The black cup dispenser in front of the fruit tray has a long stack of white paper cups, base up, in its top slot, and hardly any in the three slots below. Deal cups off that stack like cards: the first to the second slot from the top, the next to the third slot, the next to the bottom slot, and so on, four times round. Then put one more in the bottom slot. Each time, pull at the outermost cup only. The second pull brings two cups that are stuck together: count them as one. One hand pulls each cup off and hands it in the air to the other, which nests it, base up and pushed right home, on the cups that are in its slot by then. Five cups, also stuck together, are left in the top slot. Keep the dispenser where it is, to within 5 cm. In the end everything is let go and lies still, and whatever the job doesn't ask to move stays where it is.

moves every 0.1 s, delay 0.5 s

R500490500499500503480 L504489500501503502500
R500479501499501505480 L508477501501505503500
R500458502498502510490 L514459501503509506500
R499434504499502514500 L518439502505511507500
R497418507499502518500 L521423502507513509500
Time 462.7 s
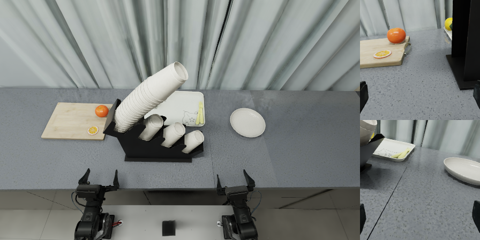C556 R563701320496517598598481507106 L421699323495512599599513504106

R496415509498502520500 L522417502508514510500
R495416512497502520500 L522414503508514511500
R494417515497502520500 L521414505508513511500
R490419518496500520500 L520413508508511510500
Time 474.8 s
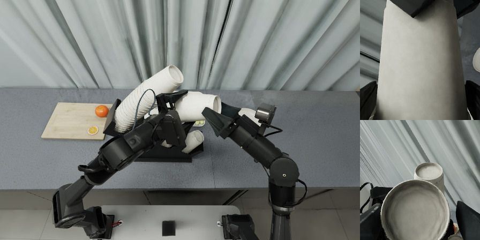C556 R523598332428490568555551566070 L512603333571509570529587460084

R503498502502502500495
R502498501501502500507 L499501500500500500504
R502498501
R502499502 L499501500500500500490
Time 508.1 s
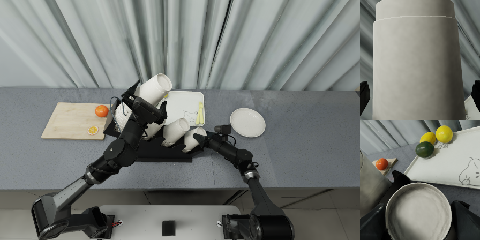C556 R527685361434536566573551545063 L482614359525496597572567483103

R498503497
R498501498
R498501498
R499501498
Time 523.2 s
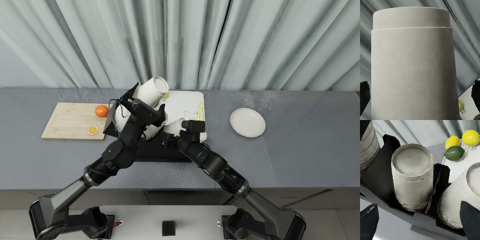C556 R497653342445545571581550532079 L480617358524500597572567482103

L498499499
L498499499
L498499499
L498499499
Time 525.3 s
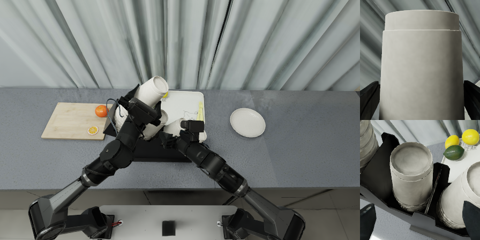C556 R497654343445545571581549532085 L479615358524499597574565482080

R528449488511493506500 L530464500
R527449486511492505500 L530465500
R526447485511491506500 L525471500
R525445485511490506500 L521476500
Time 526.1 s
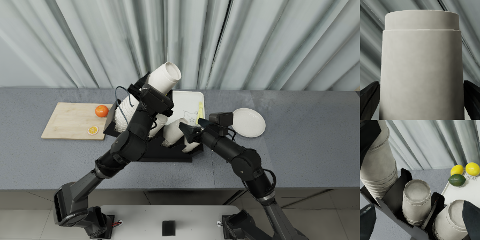C556 R514631341437528573576545548085 L490600358523499597575564484080

R495474499503489506500 L538519469497529510500
R490487502500491505500 L540522466498530508500
R489495502498492505500 L532516472499525505500
R490498501497492505500 L525509478499520502500
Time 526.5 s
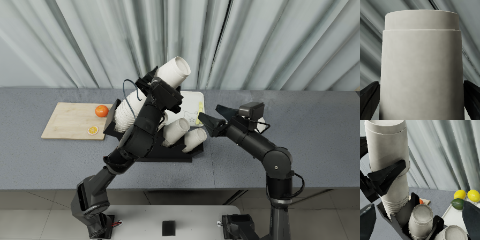C556 R526610338433513573571539558085 L496597357526502597572567479080

R492498500497493504500 L514498486501513499500
R493498500498494504500 L506490491502508496500
R492498499498494505500 L502485493503505494500
R492499499497493505500 L501484494503504494500
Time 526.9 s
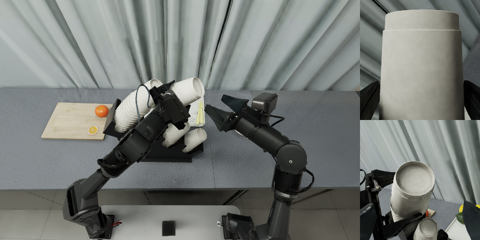C556 R527601338430507571568536564085 L507608348549515586553573457080

R493500499497494504500 L501484494503504494500
R495501499498496503500 L501485494503504494500
R497500499499498501500 L500487495502504495500
R498500499 L500492496501502497500
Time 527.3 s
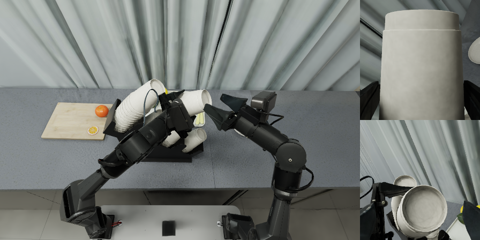C556 R527601339429507570567536565085 L512613345557520580544574450080

L501497498
hold
hold
hold
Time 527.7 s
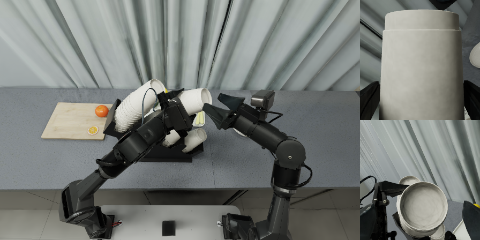C556 R525601339426505567563539567085 L511610344559517579546574450080

hold
hold
hold
hold
hold
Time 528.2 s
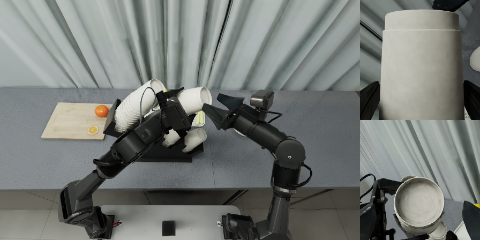C556 R525601339425506566563539567085 L511609343560516578546573450080

hold
R492501504501500501495
R484502508501501501495
R484503513501502501494
R489503517501504501494
R495503514500504500494
R499502508500503500494
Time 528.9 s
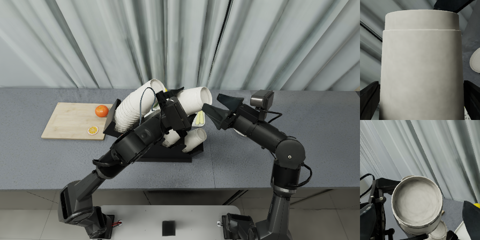C556 R524601338425505566562540568084 L511608343561515578546573450080

R502500503501503500494
R503498501502502500494
R504498501502502500494
R503498500502502500494
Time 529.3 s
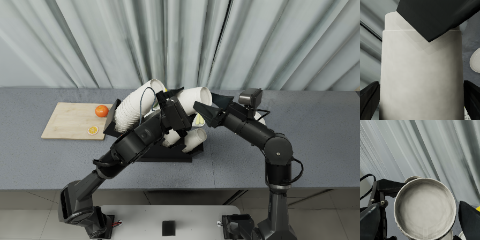C556 R518601341424505565561540569075 L511608343561515578547573450080

R502498499501501500494
R502498499501501500495
R502498499501501500495
R502498499501501500507
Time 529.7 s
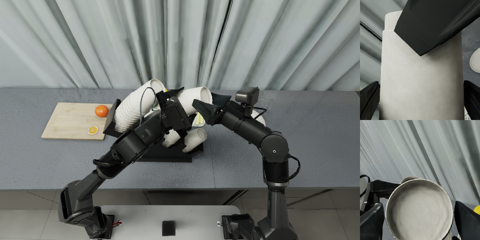C556 R518602343425505566562540568067 L511608343561515578547573450080

R502498499
R502498499
R502499500
R501499500
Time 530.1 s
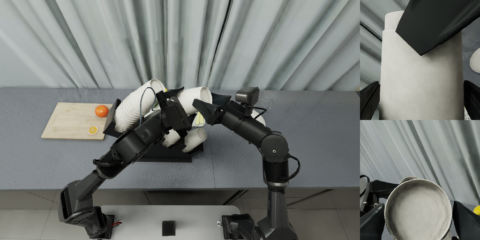C556 R518602343425505566562540568065 L511608343561515578547573450080

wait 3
R501499500501501500490 L499500499500500500524
L498500498500500500524
L491498489500500500515
R498503501 L484494479
R499511508496498497490 L473493472500497498500
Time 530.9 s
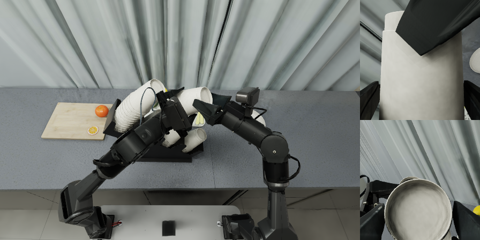C556 R518602343425505566562540567064 L512608343561515578546573450080

R501518515494498495490 L465494470500495497500
R503535526491497492490 L456503478500489495500
R504547534490496490490 L451511487500485494500
R505559534488495488490 L446518500501480493500
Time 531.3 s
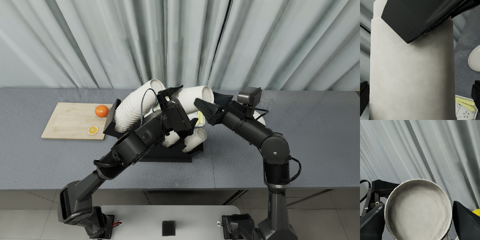C556 R519601343426503567563539567064 L511609342561516578545573449103

R505567532486494488490 L443522509502476492500
R503565523486493489490 L445522518503475492500
R502561515486493490490 L449521522504475493500
R498547505489493492490 L461516521504479495500
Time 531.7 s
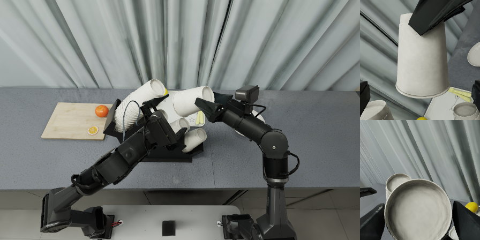C556 R521607348427511567566538565064 L500608332557514581550572452103

R495536499492494494490 L470512518504482497500
R494520495495495497490 L481507512503487500500
R493509493497495500490 L489504508502491502500
R493502492498495501490 L492503507502493503500
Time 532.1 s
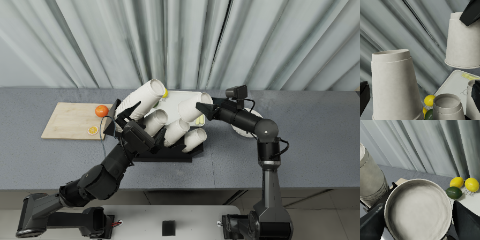C556 R524628359428530562569539561064 L482614334539508592567566466103

R493501492498496501490 L493503506502493503500
R493500492498496501490 L494503506501493503500
R493500492498496501490 L495503506501494504500
R494500492498496501490 L497503505501495504500
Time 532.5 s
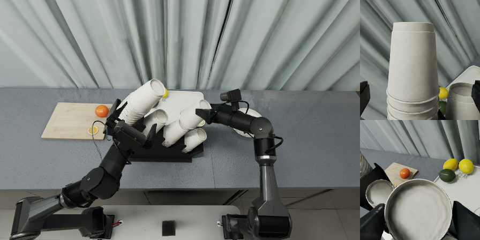C556 R525640361429539558570538560064 L474617338527504596575562476103

R495500494498497501490 L500503503501497503500
R496499496 L501503502
R498499498 L501503501
L501502500
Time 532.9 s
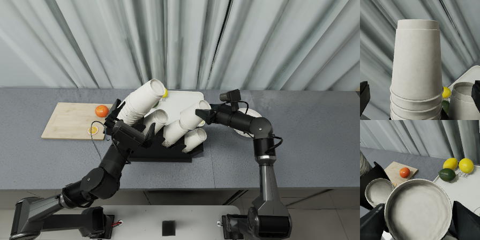C556 R525640361429540558570538560064 L473617339525503597575562479103

hold
hold
hold
R494509501 L503500511
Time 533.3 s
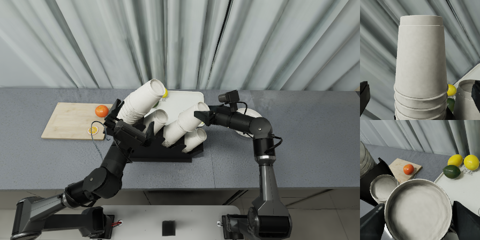C556 R523640360427540555568540562064 L472617340521502598574564482103

R487519502501500501490 L505501521
R480531502 L510500535
R476535502 L514498542
R475537502 L512496535500503499500
R475537502 L509495524501503499500
R482530501 L505493512501503498500
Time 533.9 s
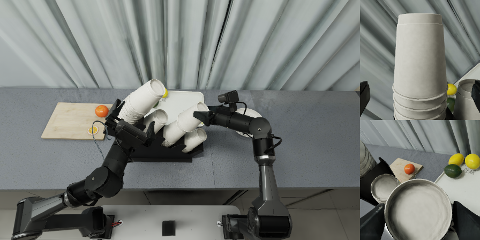C556 R522642360426541554567541561064 L472618342520503598574565483103

R489523500 L502490505501503497500
R493515499 L500489500501503496500
R495511498 L499489497501503496500
R497506497 L498489496501502496500
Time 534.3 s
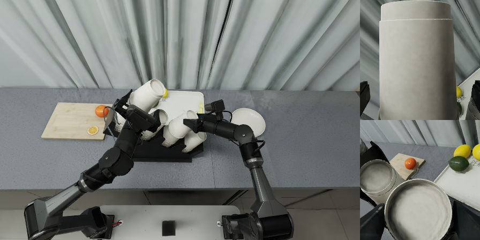C556 R513655360425540553567542562064 L476621356518504598573567484103

R498503497 L498489495501502496500
R499502498 L498489495501502496500
R500502498 L498490495501502496500
R500502497 L498491496501502497500
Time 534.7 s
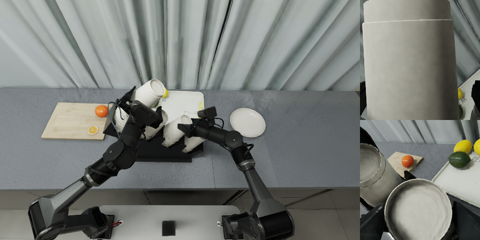C556 R509663361426539555567542561064 L477622359519505598572567483103

R500502498 L498493496501502497500
R500501498 L497494497
R500501498 L498496498
R500501498 L499498499
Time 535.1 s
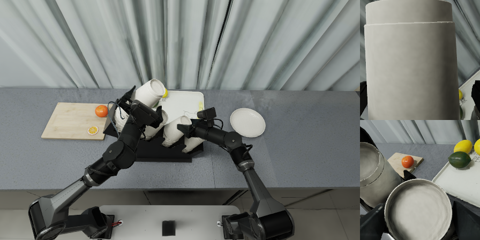C556 R508664361426538555567542561064 L477621359519504598572567483103

hold
hold
hold
hold
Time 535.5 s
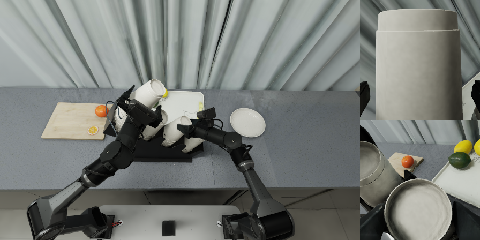C556 R508664360426538555567541561064 L477619359521503598574565482103

R500501500499500500529 L500500500500500500471
R500501500499500500529 L500500500500500500471
R500501500499500501519 L500500500500500500483
L500500500500500500493
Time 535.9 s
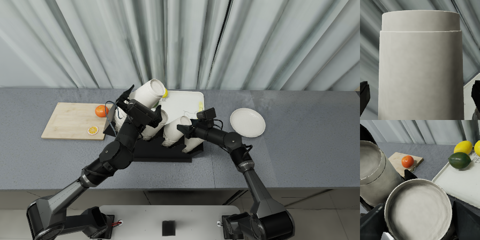C556 R508664360426538555567540562064 L477619358521503598574565482103

L500500500500500500493
L500500500500500500494
L500500500500500500504
R505493498
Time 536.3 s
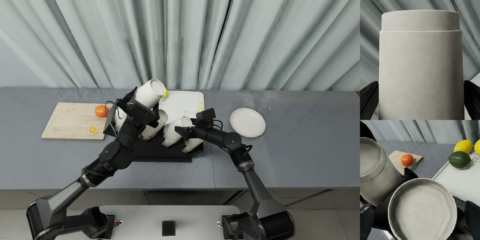C556 R508664360426539555568539563090 L477619358521503598574565482081

R511488496
R524473496503501501500 L504496500
R534458497508502502500 L507491500
R541443496513503503500 L518479500
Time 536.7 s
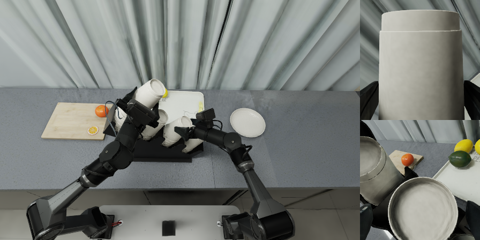C556 R508664360426539555567540563092 L477619358521503598574565482080

R543436494516503505500 L527471501
R537429489518502507500 L531468500
R531426484518501508500 L532468500
R522423478518500509500 L526474500
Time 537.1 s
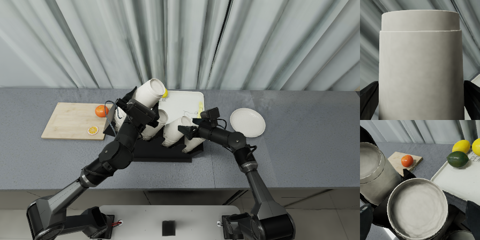C556 R513661360426538556568541561092 L477617358522502598575564482080

R516422474517499510500 L522480500
R506425472515497511500 L524490498499505503500
R500429471512496512500 L529497496499510505500
R493445478508497510500 L540508493499519508500
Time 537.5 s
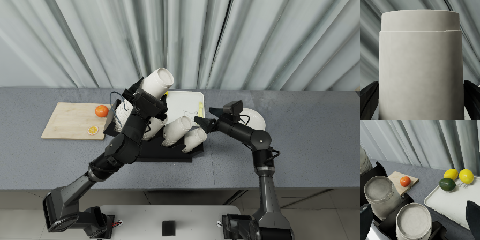C556 R527640358427525564569534564092 L485605358521501598575563483080

R490459487505498509500 L548515490500525510500
R492477497502499507500 L552519488500529511500
R497487506500501506500 L551519485501530510500
R501493510499502505500 L537511485501524507500
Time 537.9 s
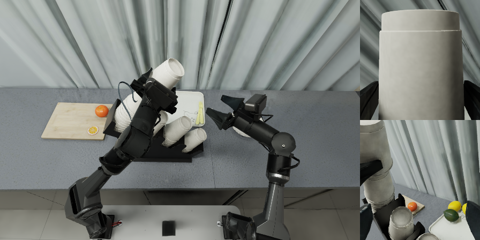C556 R532615350425505566565526571092 L492599358522503597574565481080

R504494511499502504500 L526504487502519504500
R505496511499503503500 L513495490502512500500
R505497512499503503500 L508492492502507498500
R505498513499503503500 L505491494502505496500
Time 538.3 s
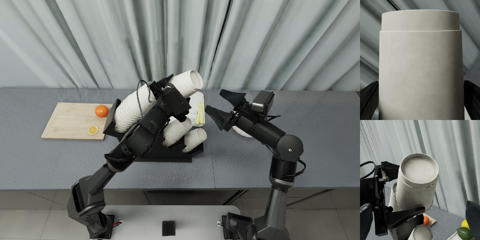C556 R527603343422497563560524576092 L507607355545511589557573462080

R505498513499503503500 L504490494501504495500
R505499511499502503500 L504490494501503495500
R504500509 L503490494501503495500
R502500504 L503491495501503495500
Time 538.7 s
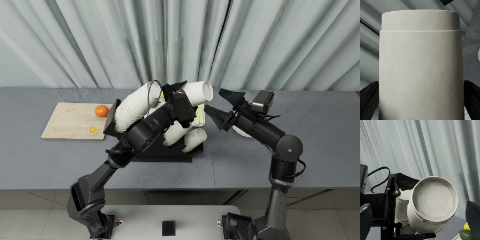C556 R527602342422496562560524577092 L514612353558517580543577452080

L502492496501502496500
L500495497
L498497498
L498498498
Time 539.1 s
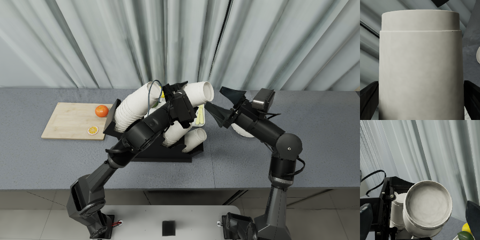C556 R528602345423495564561526575092 L514612353559517579543577452080

hold
hold
hold
hold
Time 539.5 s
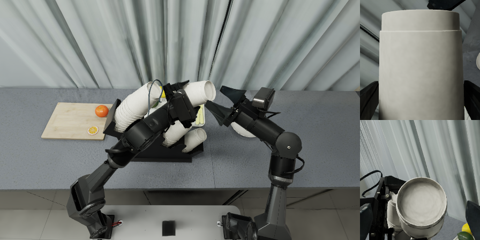C556 R528601346424494564561527575092 L515610352561514578544576452080

hold
hold
hold
R491501505500501499495
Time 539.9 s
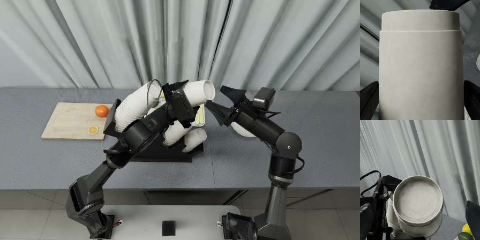C556 R528601346424494564561527575092 L515609351561514578545575452080

R483501510500501498495
R481501512500501499493
R485501514499501499493
R492501511500502499493
R496500506500502499493
R499499502501501499493
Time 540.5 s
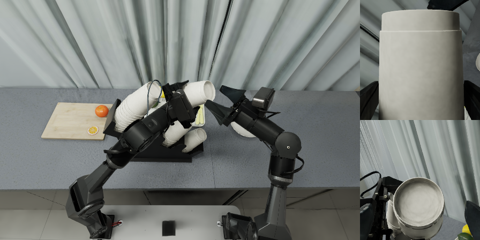C556 R527601346424494564561526575089 L515609351561514578545575451080

R499498500500501499493
R499498500500501499493
R499498500500501500493
R500499500501500500493
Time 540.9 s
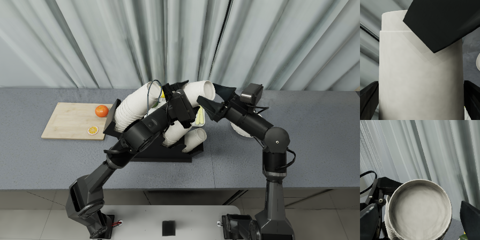C556 R522602349423495564561526575078 L515609351561514578545575452080

R500499500501500500493
R500500500501500500493
R500500500500500500495
R500500500500500500491 L499500499500500500524
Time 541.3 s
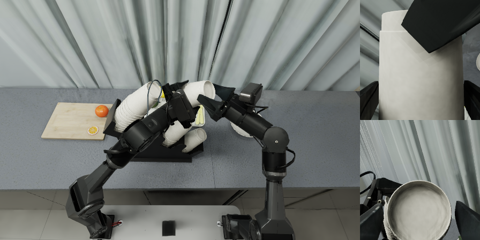C556 R522602350424495565561526574068 L515609351561514578545575452080

R500500500500500500491 L498500497500500500524
R501501500500500499491 L488497485500500500515
R502502500499501499490 L480494473
R512512505495503498490 L465496465499495498500
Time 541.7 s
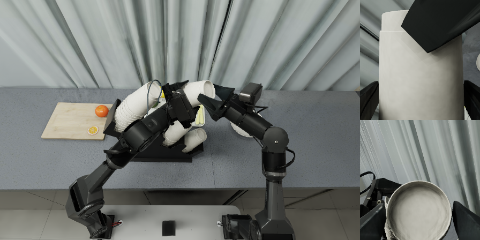C556 R522602350424495565562526574064 L515609351561514578545575452080

R523522509491506498490 L453501463498491497500
R535541513486508497490 L441514472497484496500
R541555515483509496490 L434523482496479495500
R540565513481508495490 L432531498496475494500
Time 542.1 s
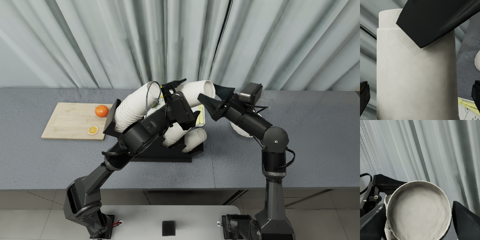C556 R522602350424495565562526574063 L513609348561514578544575451103

R537570512480506495490 L433534509496473495500
R530575509480504496490 L444533517496475496500
R525577507479503496490 L455530521497477498500
R514575504480501497490 L473523519498483501500
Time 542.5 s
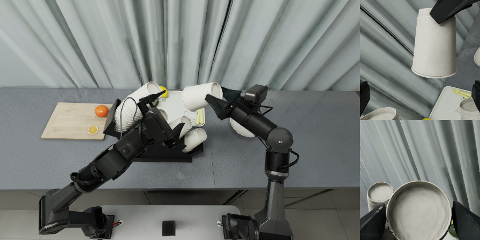C556 R531610354430503571568531566063 L497608335555511582553572455103

R506572501480499498490 L486517515499487503500
R497559498484498500490 L495512511499490505500
R492546497487498501490 L498511510499492506500
R492526497493498501490 L499511509499493507500
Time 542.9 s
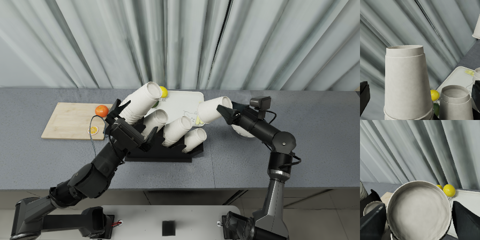C556 R544633359437522575575542551063 L475615336537510593570563466103

R492512496496497501490 L500510509499494507500
R494505495498497501490 L500510509499494507500
R495504495498497501490 L501509508499494507500
R495504494498497501490 L502507506500496505500
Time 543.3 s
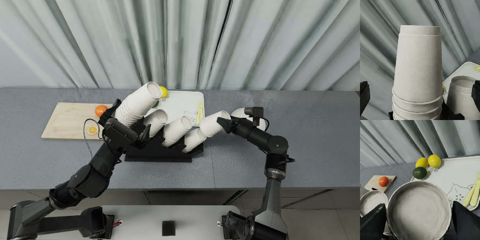C556 R548656360440538571578549540063 L470617338529509595575559471103

R495504494498497501490 L501503503500498503500
R495503495498497501490
R495501495499497501490
R496500496
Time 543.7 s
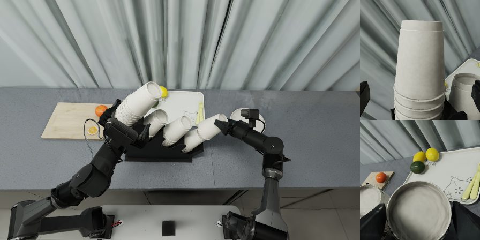C556 R547659360440540569578550538063 L469618339526511596575561473103

R497500497
R499499499
hold
hold
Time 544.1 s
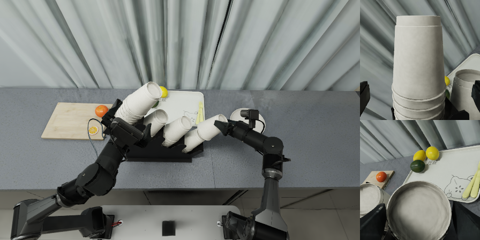C556 R547660360440540569577551538063 L470620341523512597573564475103

hold
R493508501 L502501510
R486518501500500499490 L504501520
R478528501 L509503533
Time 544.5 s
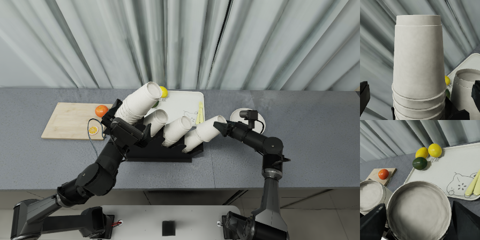C556 R546661359438541567576551539063 L470620341523512597573564475103

R473532501 L515503541501503499500
R475535502 L515503535501503498500
R478538503 L512500525501504497500
R483530502 L508497512501503497500
R486523502 L504494505501503496500
